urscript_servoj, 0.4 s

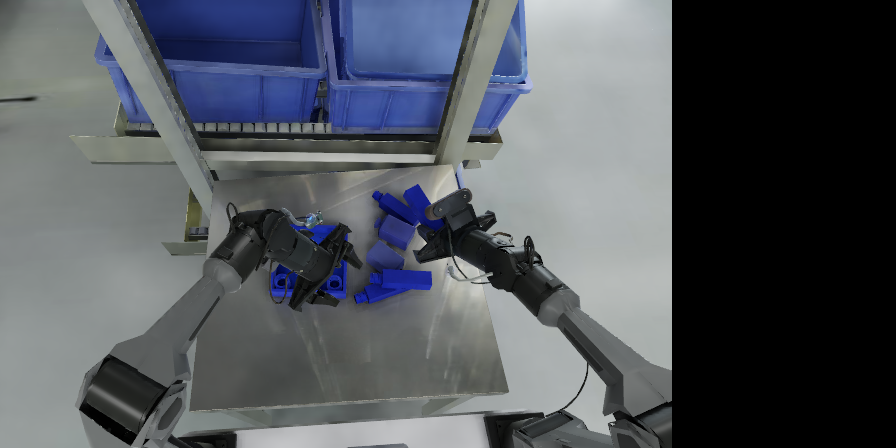R joints 17 81 -50 18 15 -25, 374 -166 142, 70 28 -66, -42 91 -5, 30. L joints -30 98 -80 -32 66 -66, 273 17 142, -5 -53 -85, -74 59 -32, 63. Camera -7 32 849, 49 -1 -87, -6 -100 -2
servoj([0.3046, 1.4090, -0.8681, 0.3163, 0.2703, -0.4387]) # right
rq_move(165) # right
servoj([-0.5184, 1.7142, -1.3937, -0.5528, 1.1547, -1.1590]) # left
rq_move(68) # left

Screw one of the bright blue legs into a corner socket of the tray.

servoj([0.4853, 1.2364, -0.6749, 0.3071, 0.0450, -0.4701]) # right
rq_move(255) # right
servoj([-0.5184, 1.7142, -1.3937, -0.5517, 1.1547, -1.1590]) # left
rq_move(72) # left
